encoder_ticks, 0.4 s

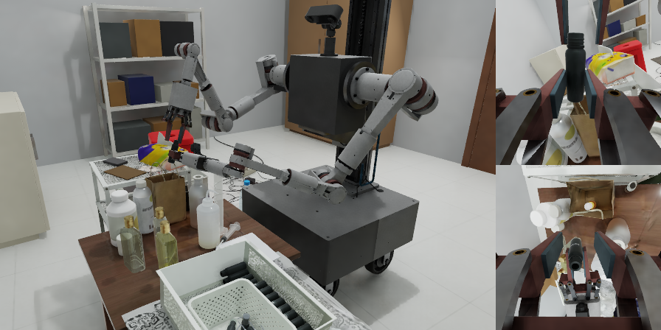R joints 163 -103 -92 -77 0 128 102, 603 -131 330, 35 12 -93, -93 -1 -36, 40. L joints -119 -104 105 -82 -70 68 83, 622 -78 289, 15 -99 -7, -92 -11 -37, 22. Camera 1051 1022 672, -52 -78 -34, -83 55 0
3898,875,997,1177,2051,3505,3203,40,690,862,3248,1110,1256,2823,2997,22

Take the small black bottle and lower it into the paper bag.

3905,858,996,1195,2047,3494,3218,35,686,864,3245,1117,1250,2826,3002,15
